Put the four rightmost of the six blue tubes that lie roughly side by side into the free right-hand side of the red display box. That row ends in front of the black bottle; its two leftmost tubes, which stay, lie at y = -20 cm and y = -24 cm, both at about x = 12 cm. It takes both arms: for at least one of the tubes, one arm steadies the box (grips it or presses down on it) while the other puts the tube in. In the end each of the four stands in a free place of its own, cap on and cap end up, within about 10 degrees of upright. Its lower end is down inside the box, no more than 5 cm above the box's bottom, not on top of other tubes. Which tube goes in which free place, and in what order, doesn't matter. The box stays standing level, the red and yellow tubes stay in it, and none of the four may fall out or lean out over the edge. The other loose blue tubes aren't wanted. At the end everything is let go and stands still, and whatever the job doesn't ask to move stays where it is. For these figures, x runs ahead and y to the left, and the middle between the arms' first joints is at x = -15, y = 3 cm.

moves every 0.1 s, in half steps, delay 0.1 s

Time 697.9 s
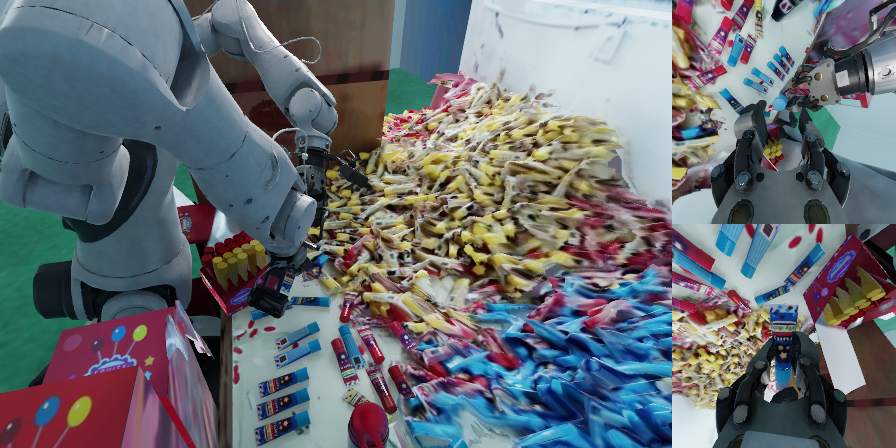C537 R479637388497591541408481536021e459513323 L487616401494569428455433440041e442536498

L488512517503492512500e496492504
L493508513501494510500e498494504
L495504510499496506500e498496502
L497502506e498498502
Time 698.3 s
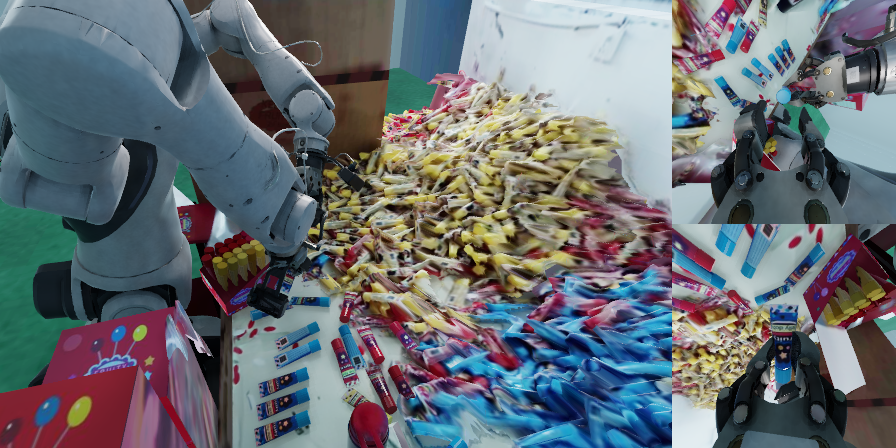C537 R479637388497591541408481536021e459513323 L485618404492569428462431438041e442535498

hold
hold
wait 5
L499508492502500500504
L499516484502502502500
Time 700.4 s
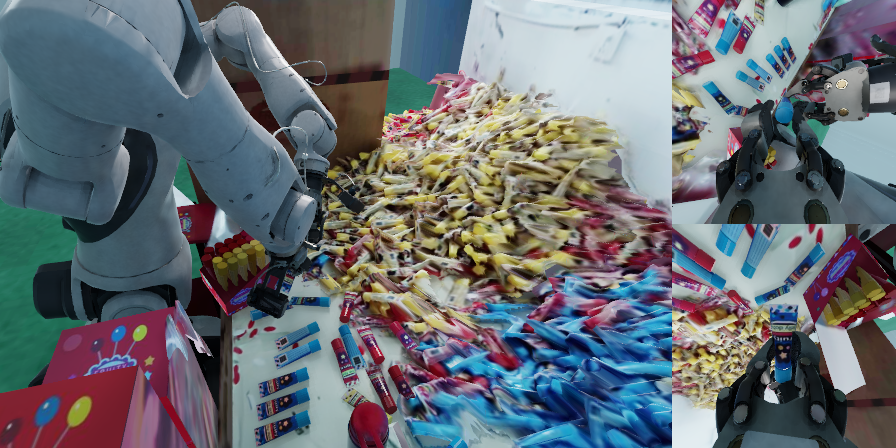C537 R479636388497591541408481536021e459512325 L485626395490569429462431438022e446541491

R500500500500500500517
R500500500500500500517
R500500500500500500513
hold
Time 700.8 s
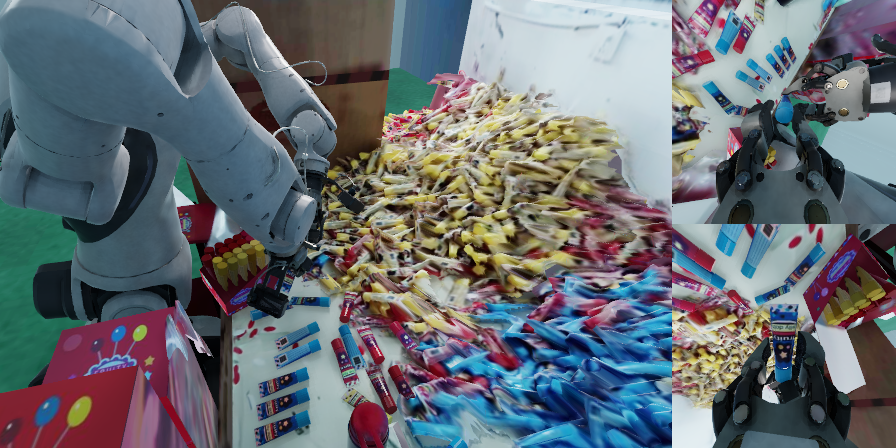C537 R479636388498591541408481536036e459511325 L485626395490569429462431438022e446541491

hold
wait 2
R498482480
R496466459498502502500
R509478441492512503500e458468494 L484494499504506496490
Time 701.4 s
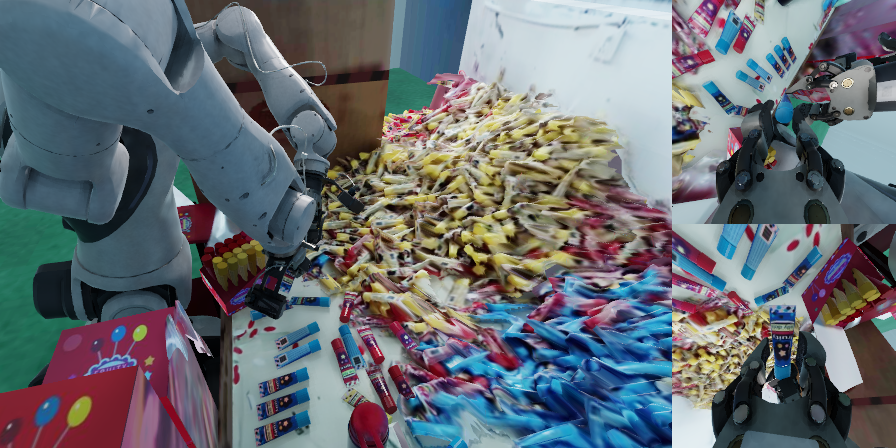C537 R478634385496591540409480536037e457510325 L485626395490569429462431438022e446540490

R518498431486520505500e475478506 L470490499509512493490
R520508436484520505500 L468486497507512493490
R520512440484520505500 L458482496509514489490
R520516434484522505500 L442476495513518485490
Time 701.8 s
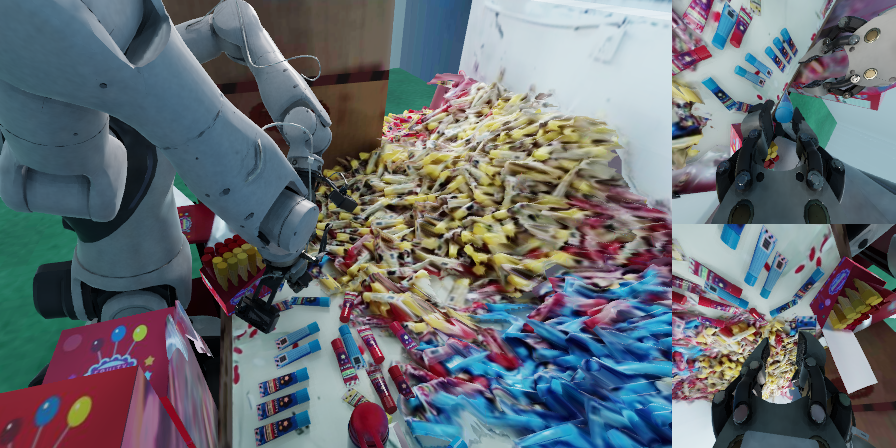C537 R481634372497595532416481550037e453506325 L478625395489574434453437438022e445535490

R517514441486518505500 L448476495511518487490
R513520441483520507500 L450478499513520487490
R514528437481524506500 L444480503516522483490
R509522451486518505500 L454482498511518487490
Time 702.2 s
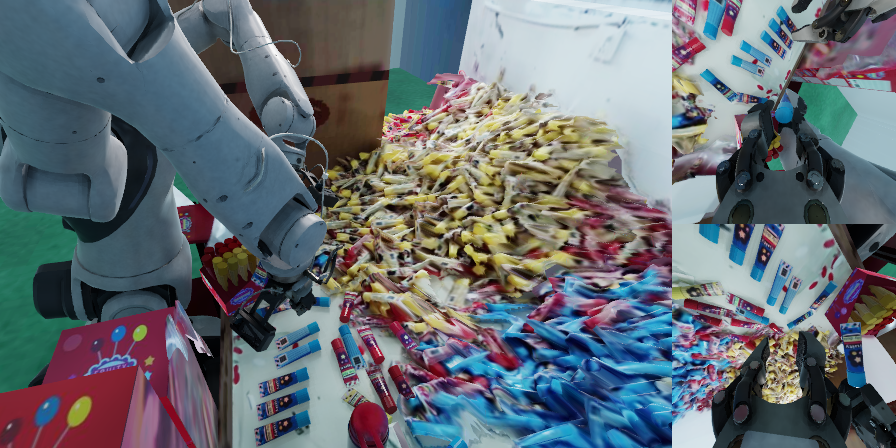C537 R483639360497598521425484564037e454507326 L468621395488582443439449439022e442526488

R504528452485518509500 L456486502513518487490
R503536442481524512500 L449488509516522483490
R502528456485516509500 L457488504511518489490
R498532460487516511500 L463494513511516489490
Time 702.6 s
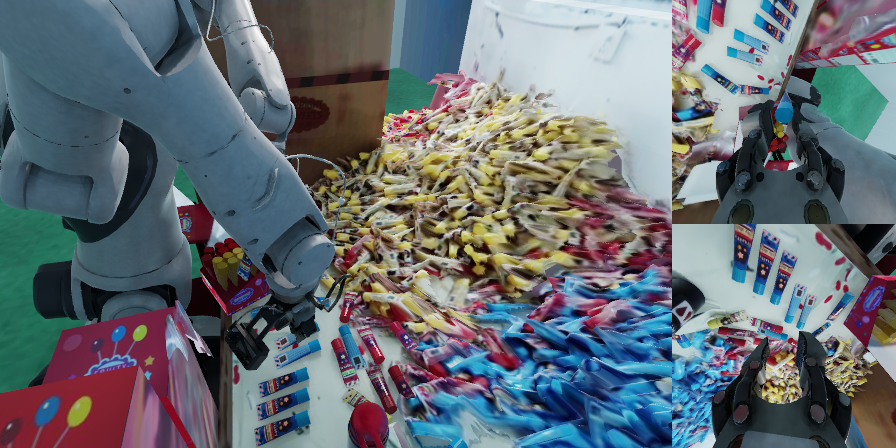C537 R484644351493599512435486575037e459510328 L459619396489587452428460444022e439518486

R499542450483522514500 L458500520516522483490
R499532462487516511500 L465498513511518487490
R497534466487516511500 L472502520511512485490
R494544455483522512500 L473510532514512477490
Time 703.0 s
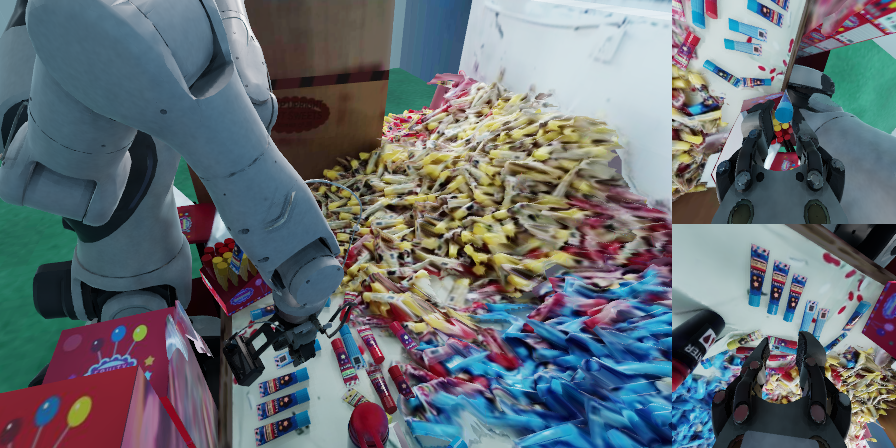C537 R483651343485599504447489584037e464515329 L454619400494592461418473449022e435512483

R495536465487514511500 L474508524512510483490
R493538467489514511500 L481516532512508481490
R495542463485520513500 L486524543512510477490
R493538465487516511500 L480524540512510483490
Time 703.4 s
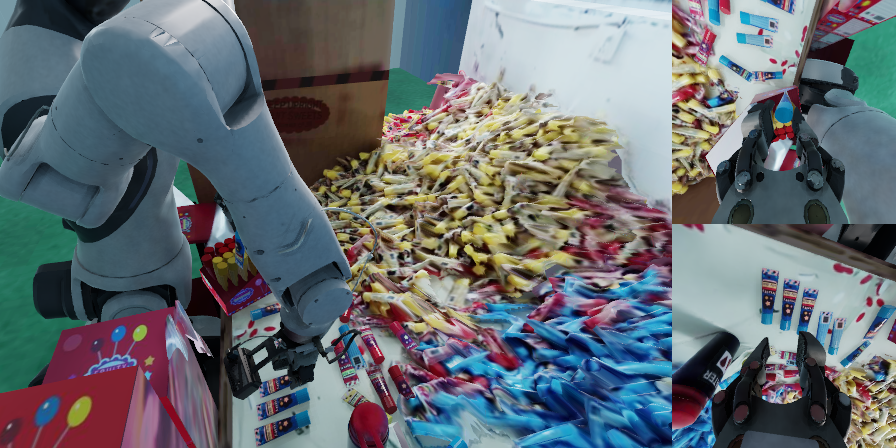C537 R481659335477597496459494591037e470521330 L450623407506595468412490453022e432508482

R496528478491510507500 L493520533509506487490
R496522482493510507500 L499520532507504489490
R495520484493508505500 L499520530505502490490
R497516486494506503500 L498516524505502492490
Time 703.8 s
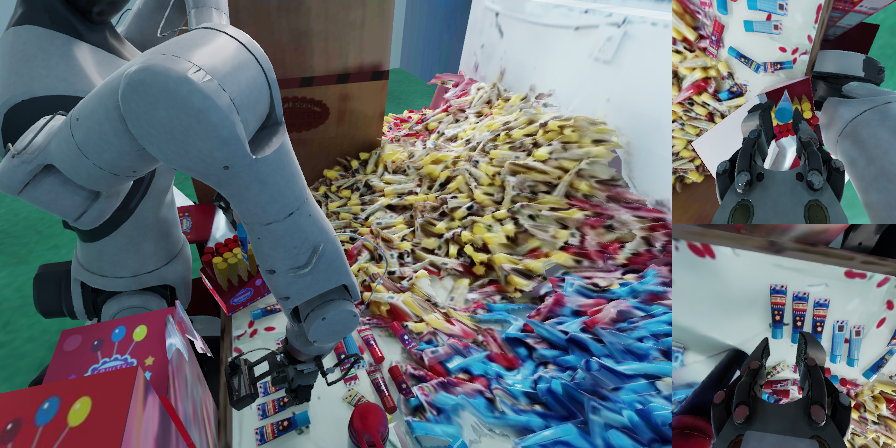C537 R480663331472596492465497594037e474527331 L449626413514595472410500456022e431506481

R499512490496506504500 L498514520505504494490
R501510492498506504500 L499510516504502496490
R501510492498504502500 L499510514504502496490
R499510494496504502500 L499508512503502494490
